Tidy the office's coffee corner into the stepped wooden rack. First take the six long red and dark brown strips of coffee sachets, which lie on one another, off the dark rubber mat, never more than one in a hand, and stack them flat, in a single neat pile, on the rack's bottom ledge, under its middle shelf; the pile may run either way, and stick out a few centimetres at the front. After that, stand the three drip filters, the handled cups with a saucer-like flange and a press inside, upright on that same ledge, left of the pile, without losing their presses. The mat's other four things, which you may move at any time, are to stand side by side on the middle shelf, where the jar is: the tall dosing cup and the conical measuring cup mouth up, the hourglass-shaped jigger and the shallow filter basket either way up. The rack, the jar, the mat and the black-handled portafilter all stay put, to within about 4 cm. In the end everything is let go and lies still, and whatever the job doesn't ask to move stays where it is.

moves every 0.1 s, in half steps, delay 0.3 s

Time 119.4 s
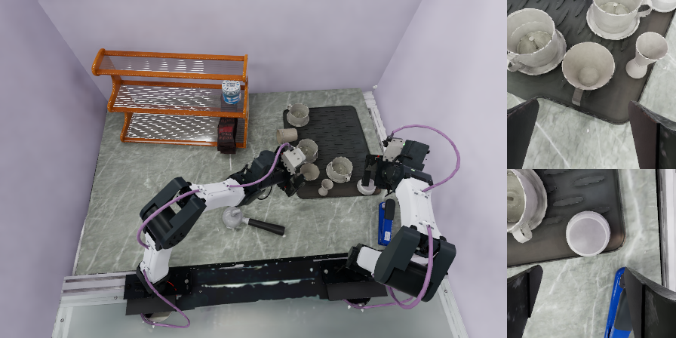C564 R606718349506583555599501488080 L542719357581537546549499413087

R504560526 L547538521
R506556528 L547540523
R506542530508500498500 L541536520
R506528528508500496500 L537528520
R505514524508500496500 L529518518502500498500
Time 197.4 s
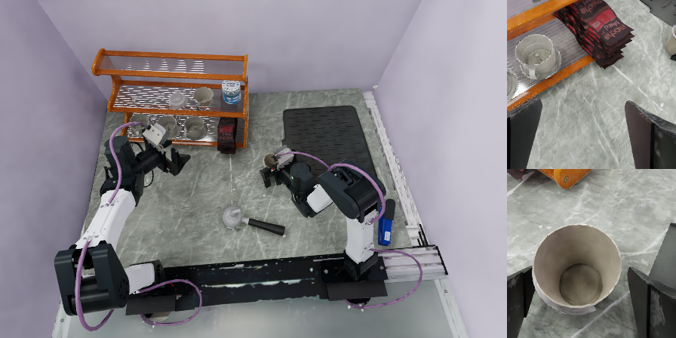C564 R519733373446525580582496557087 L446693366559528575579500438081

R515472475494500498500
R518472473492500496500
R520464471492500496500 L510504499
R520460471492500496500 L520508499498502500500
R520460469492500496500 L544514497498504500500
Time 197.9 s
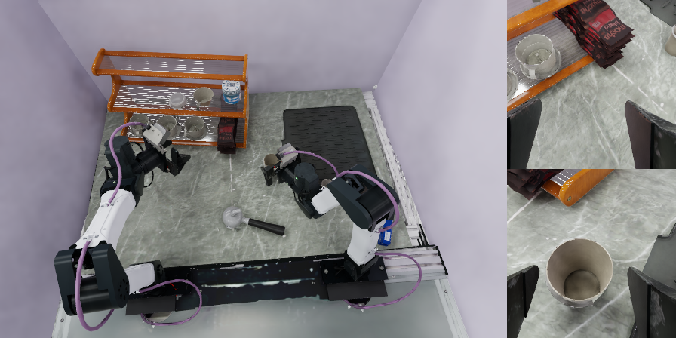C564 R520724371445521581582496556087 L446693366559528575579500438081

R522462469490500493500 L560522494498506500500
R524458467488500493500 L589528489496508500500
R526454465486502493500 L607536486494508500500
R532442466486504493500 L625544483492508500500
R536432468484508493500 L633548486492506500500
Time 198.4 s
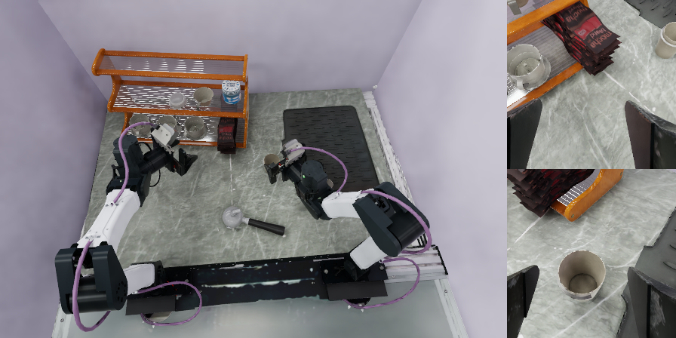C564 R523708366445517582583496556087 L458692364565527571573502432081

R542416474484514495500 L629566489490504501500
R547400479484518497500 L623578493490500501500
R555394477484522499500 L606592498492498502500
R564396474480526501500 L598598504496496500500
R572398468480528501500 L580598511498494500500
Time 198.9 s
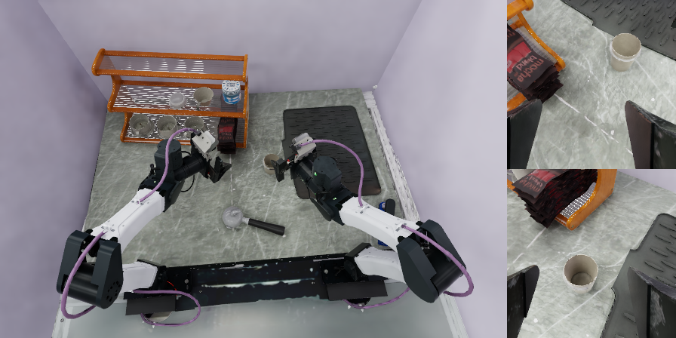C564 R528690362448516584585496553087 L485698360573530561564501423081

R578398466482528503500 L569594514502492498500
R584400463484530505500 L551574519504490496500
R590400461486530507500 L541554522506490494500
R590404461487530509500 L525528523506490494500
R590406463489528511500 L517508525506492494500
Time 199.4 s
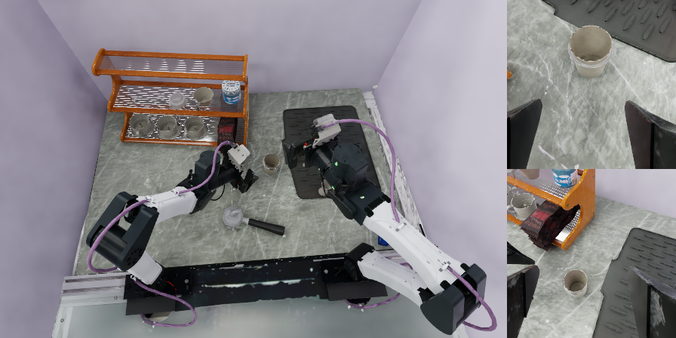C564 R538663357458513590591501542087 L504718359575534557561499421081

R588408465491528512500 L511494521506494494500
R584408467491528512500 L507490518506494494500
R578410466493526512500 L503496512504494496500
R574414466495524512500 L502502508
R566432470495520510500 L502506506
